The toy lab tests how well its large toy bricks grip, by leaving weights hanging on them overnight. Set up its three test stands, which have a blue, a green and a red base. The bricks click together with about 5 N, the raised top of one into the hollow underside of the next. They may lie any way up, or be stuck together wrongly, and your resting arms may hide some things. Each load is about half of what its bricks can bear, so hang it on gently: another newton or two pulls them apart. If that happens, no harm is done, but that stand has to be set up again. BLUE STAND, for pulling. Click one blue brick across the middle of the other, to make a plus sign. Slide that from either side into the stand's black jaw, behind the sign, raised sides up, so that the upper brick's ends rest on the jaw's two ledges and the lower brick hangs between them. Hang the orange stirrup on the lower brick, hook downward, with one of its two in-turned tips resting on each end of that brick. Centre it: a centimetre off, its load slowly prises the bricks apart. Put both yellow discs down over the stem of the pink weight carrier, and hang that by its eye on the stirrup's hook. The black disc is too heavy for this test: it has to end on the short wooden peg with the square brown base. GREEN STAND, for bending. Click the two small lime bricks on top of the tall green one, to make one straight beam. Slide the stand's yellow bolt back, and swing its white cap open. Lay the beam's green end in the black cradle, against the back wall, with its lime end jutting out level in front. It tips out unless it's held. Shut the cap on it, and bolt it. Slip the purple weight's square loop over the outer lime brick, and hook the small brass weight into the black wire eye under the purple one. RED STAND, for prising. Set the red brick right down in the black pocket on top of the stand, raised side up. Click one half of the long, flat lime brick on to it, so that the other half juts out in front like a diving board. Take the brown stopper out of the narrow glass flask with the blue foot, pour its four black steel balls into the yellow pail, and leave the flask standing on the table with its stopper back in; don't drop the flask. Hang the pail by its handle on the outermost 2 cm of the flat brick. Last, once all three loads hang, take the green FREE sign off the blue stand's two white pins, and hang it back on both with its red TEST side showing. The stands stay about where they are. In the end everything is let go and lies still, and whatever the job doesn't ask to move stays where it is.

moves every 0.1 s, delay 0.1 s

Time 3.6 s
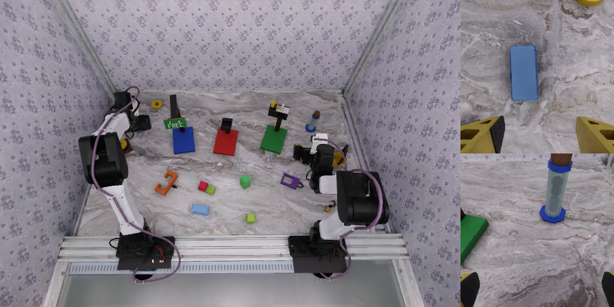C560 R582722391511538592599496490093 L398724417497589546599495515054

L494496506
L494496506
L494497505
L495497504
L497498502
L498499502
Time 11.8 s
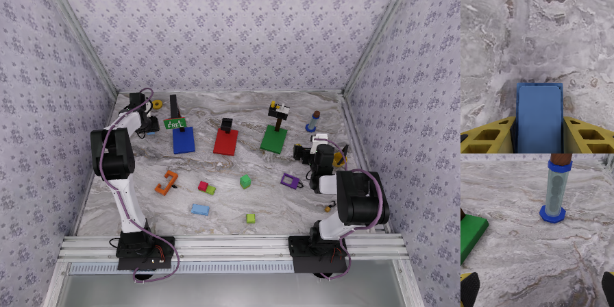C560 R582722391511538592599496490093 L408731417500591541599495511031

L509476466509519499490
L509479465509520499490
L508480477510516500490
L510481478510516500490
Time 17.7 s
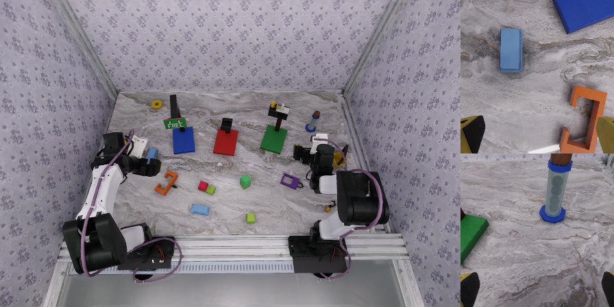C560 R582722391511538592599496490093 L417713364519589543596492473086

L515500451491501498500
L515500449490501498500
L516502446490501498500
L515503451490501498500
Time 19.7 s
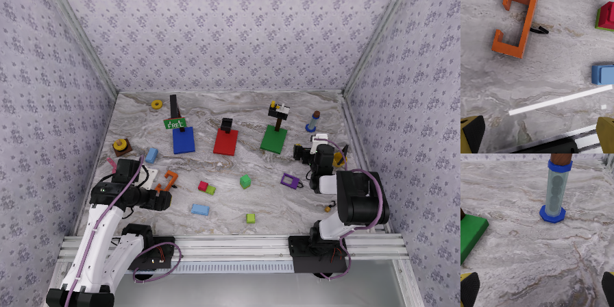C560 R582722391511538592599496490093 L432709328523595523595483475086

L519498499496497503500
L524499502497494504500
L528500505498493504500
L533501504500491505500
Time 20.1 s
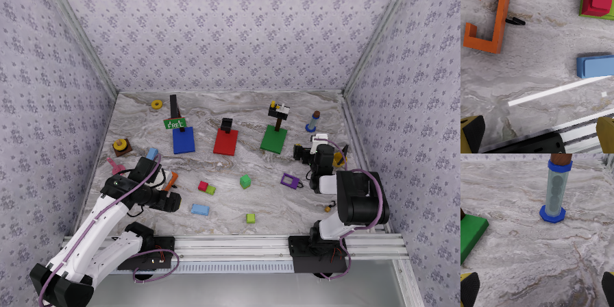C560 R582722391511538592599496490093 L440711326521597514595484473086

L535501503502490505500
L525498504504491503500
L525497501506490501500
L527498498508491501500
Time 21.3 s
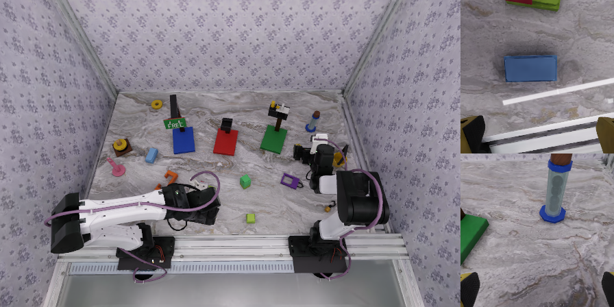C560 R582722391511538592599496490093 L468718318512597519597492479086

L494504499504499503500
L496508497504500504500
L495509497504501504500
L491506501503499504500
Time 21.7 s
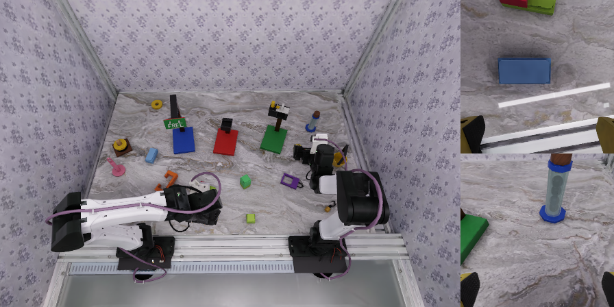C560 R582722391511538592599496490093 L470719318513597520598491480086

L489501505503497502500
L489503506503498502500
L489505506503499503500
L488508506503500504500
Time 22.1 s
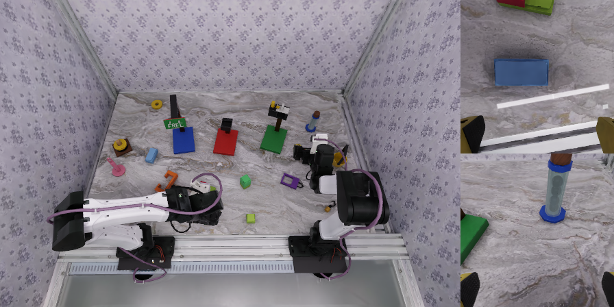C560 R582722391511538592599496490093 L470720318514597521598490481086

L489509505503501504500
L489509505503501504500
L489507504503502505500
L489505503503502505500
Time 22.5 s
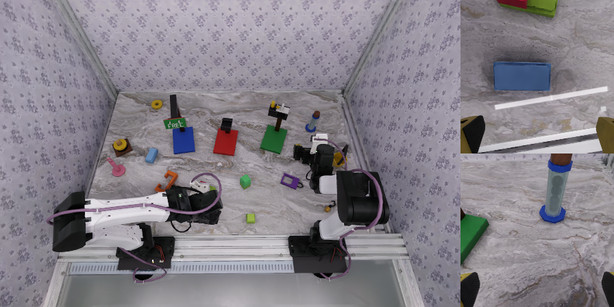C560 R582722391511538592599496490093 L470722319515596522598489483086

L489504502503502505500
L488504502503502506500
L488504502503502506500
L488504501502502506500
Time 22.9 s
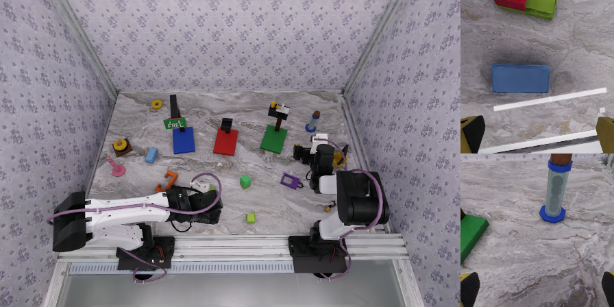C560 R582722391511538592599496490093 L470722319515596522598488483086

L488504501502502506500
L487504501502502506500
L488503501502502506500
L488503501502502506500
L488503501502502506500
L488503501502502506500
L488503501502502505500
L488503500502502505500
L490502500501502504500
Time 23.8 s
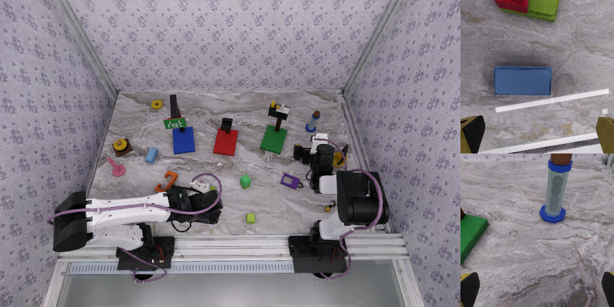C560 R582722391511538592599496490093 L470723320514596523598490482086

L492501500501501503500
L493500500501501503500
L493500500
L493500500
L494501499
L494501499
L494501499
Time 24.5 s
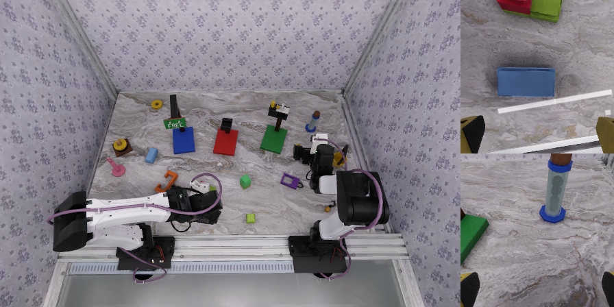C560 R582722391511538592599496490093 L469723320513596524598491482086

L494501499
L494501499
L494501498
L494501498
L494501498
L494501498
L494501499
L495500499
L496499499
L496499499
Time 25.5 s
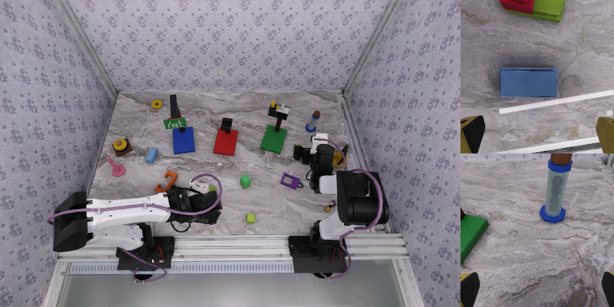C560 R582722391511538592599496490093 L469723320512596525598492481086

L496499498
L496499498
L496499498
L496499499
L496499499
L497499499
L497499499
L497499499
L497499499
L498499499
L497499499
L498499499
L498499499
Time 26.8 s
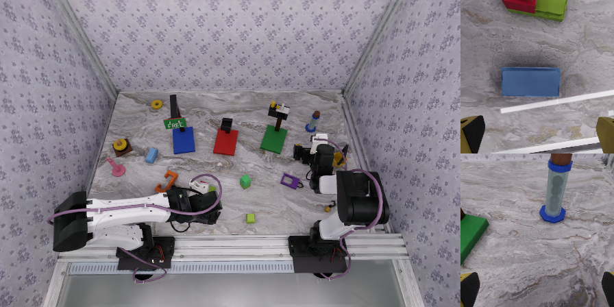C560 R582722391511538592599496490093 L468723320511596524598493481086

hold
L498505503
L497510506
L498512508501501500500
L502508508
L507506508502501497500
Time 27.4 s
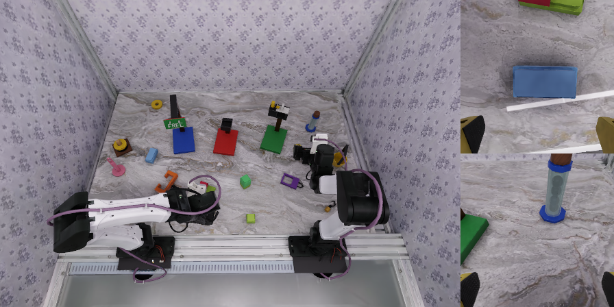C560 R582722391511538592599496490093 L464726321507597524598497481086

L508506509502501497500
L507508509502500497500
L506509509
L506509509
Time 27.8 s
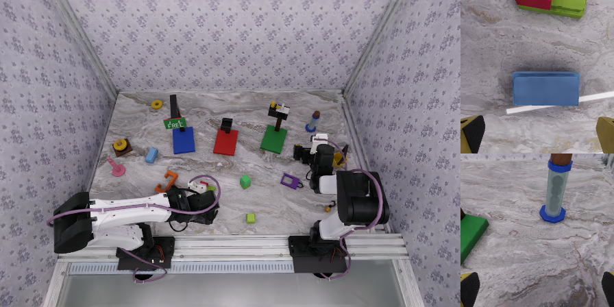C560 R582722391511538592599496490093 L465728322508597524598496480086

L506508509
L507505507
L507503505
L507502504
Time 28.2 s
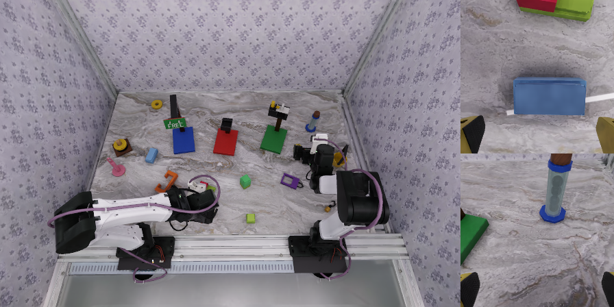C560 R582722391511538592599496490093 L464730323509596525598496480086

L506502504
L506502504
L506502504
L506502503
L506502503
L505502503
L506501504
L506501503
L505502503
L506501504
L505501503
L506501503
L506501504
L505501504
L506501503
L506501503
L506501503
L506501503
L506501503
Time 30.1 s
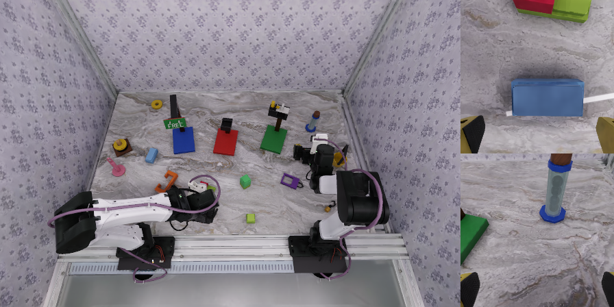C560 R582722391511538592599496490093 L465730324509596525598496480086

L505501503
L504500503
L503500502
L502500501
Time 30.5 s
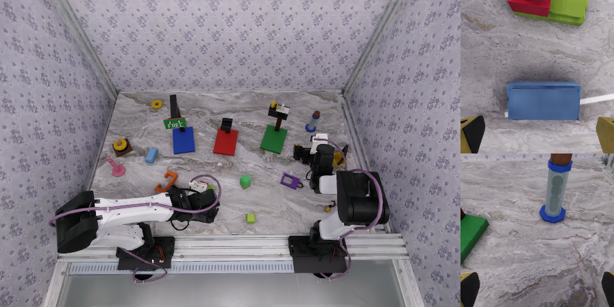C560 R582722391511538592599496490093 L466730324510596525598495480086

L502505503
L502509504
L501512504500500501500
L501509502
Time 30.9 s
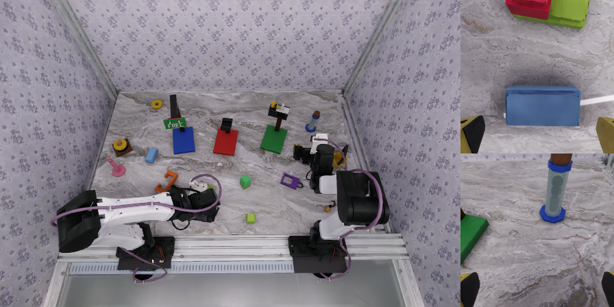C560 R582722391511538592599496490093 L466732325510596526598495481086

L502507503
L502507504
L501509504
L501510504
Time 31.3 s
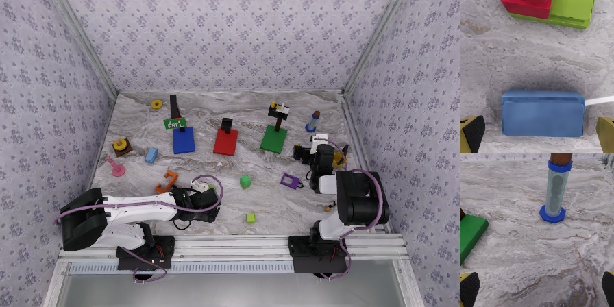C560 R582722391511538592599496490093 L466734326509596526598496481086

L502508503
L502505502
L502502501
L501501501500501499466
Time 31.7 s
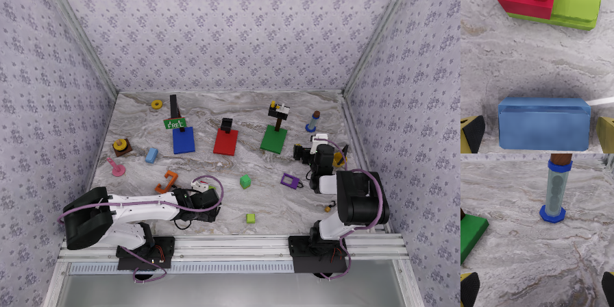C560 R582722391511538592599496490093 L466736326509596526598496480086

L500501500500501500466
L500501500500500500483
L499502500500500500490
L499501500500500500490
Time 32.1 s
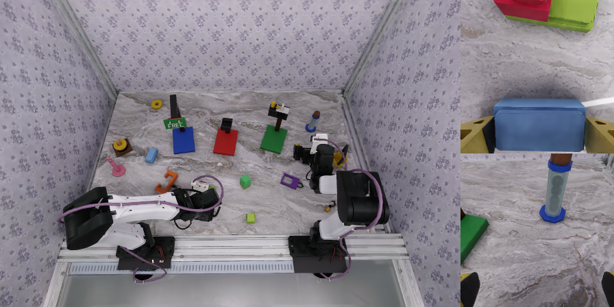C560 R582722391511538592599496490093 L467736327510596526598496480063

L499501499500500500490
L499502499
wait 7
L499501499
L499501499
L501495500500500499490
L502489501
L501479500
L500469500
L502459500
L502455501
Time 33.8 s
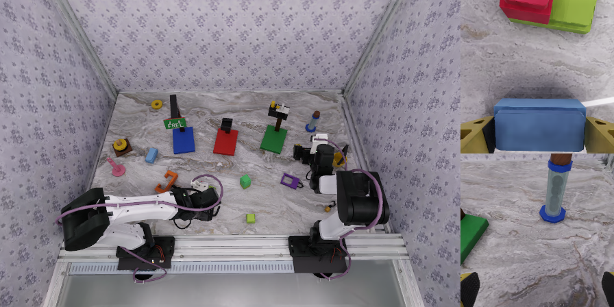C560 R582722391511538592599496490093 L467733327510596527598495480063

L499455499
L496455498
L494460496497501500490
L494464494495501499490
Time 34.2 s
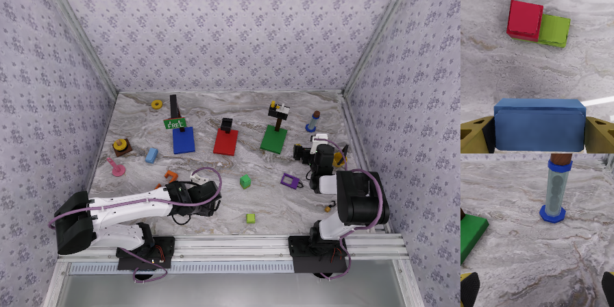C560 R582722391511538592599496490093 L469722328512595527598493480063

L489470498494502500490
L487473502494502501490
L483476507494503500490
L481477510494504499490
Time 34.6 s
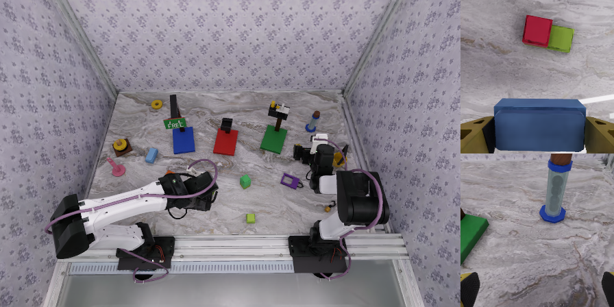C560 R582722391511538592599496490093 L465715330510596525598495482063

L477479513494505498490
L476479515495506498490
L476480520497508496490
L478480524500509493490
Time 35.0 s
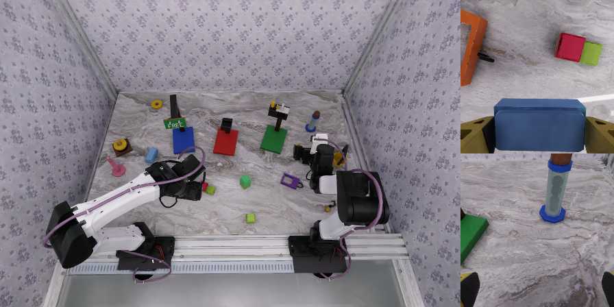C560 R582722391511538592599496490093 L456713337508597521599495485063

L489481516501510493490
L489485511501511493490
L485490508500511494490
L476489511501508494490
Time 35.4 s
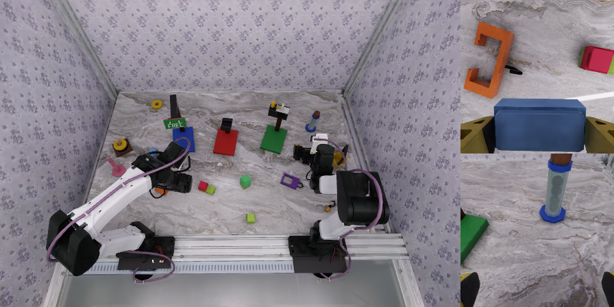C560 R582722391511538592599496490093 L445712343509598518598494482063

L473488512502509494490
L475488510503510494490
L475488509504511494490
L476485512506512494490
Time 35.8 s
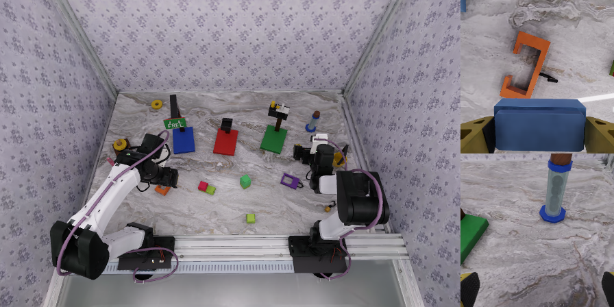C560 R582722391511538592599496490093 L432711348510598518598493483063

L476482516508512494490
L479481518509511495490
L482480521510511495490
L485480526511511496490
